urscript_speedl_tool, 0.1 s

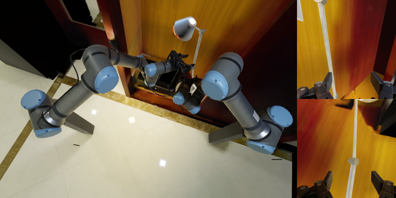R 344 1058 618, 45 40 80, -89 32 34, 79. L 289 866 620, 91 19 38, 40 -6 -92, 79. Camera 1545, 1 93 37, 100 -1 0

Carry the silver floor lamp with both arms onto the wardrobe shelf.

halt
